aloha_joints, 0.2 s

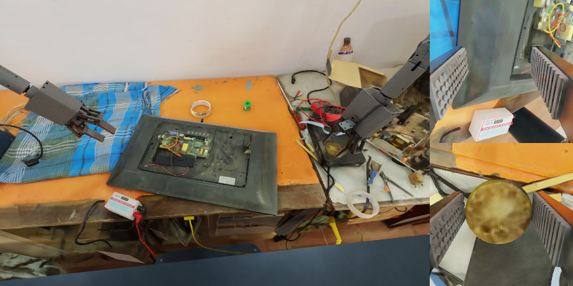R joints -82 43 102 -115 83 108 -62, 412 -431 98, -3 18 -98, 98 18 1, 53. L joints 40 54 -61 -82 -96 82 -38, 511 297 129, -6 -59 -81, -3 -81 59, 51. Torso joints 26. Base. Head -6 53. Camera 61 -5 634, 60 -6 -80, -10 -100 1
[0.699, 0.950, -1.062, -1.436, -1.682, 1.436, -0.658, 0.63, -1.429, 0.744, 1.782, -2.004, 1.443, 1.892, -1.088, 0.66, 0.026, 0.000, 0.000, 0.000, -0.098, 0.920]

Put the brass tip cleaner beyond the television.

[0.699, 0.950, -1.062, -1.436, -1.682, 1.436, -0.658, 0.66, -1.395, 0.773, 1.774, -2.000, 1.417, 1.901, -1.017, 0.60, 0.026, 0.000, 0.000, 0.000, -0.099, 0.918]
